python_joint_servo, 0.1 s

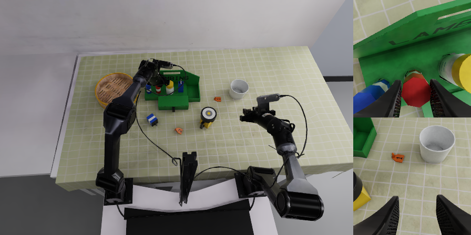R joints -10 52 -32 26 30 -36, 268 -292 189, 73 12 -67, 16 -99 0, 37. L joints -23 125 -110 3 58 -6, 496 113 103, 34 -10 -93, -29 -96 0, 28. Camera -196 48 991, 48 -2 -88, -5 -100 0
right.servo_j([-0.174, 0.914, -0.557, 0.460, 0.526, -0.620])
right.gripper.move(0.037)
left.servo_j([-0.403, 2.186, -1.928, 0.046, 1.004, -0.104])
left.gripper.move(0.028)

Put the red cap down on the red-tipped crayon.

left.servo_j([-0.403, 2.186, -1.927, 0.046, 1.001, -0.105])
left.gripper.move(0.000)
